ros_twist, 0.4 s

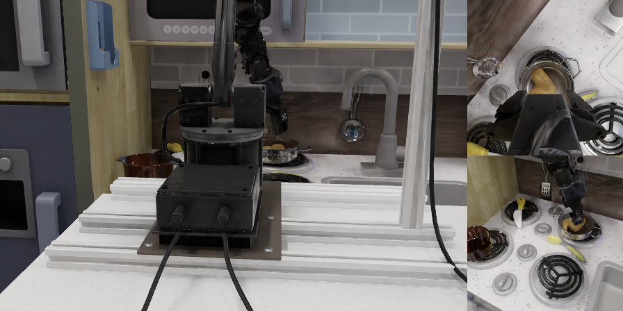R 378 -43 91, 34 -21 -92, -75 -64 -13, 56. Camera -599 -72 280, 96 10 -25, 10 -99 1

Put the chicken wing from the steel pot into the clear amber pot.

twist: {linear: {x: 0.016, y: -0.012, z: -0.022}, angular: {x: -0.03, y: -0.05, z: -0.10}}
gripper: {position: 0.056}
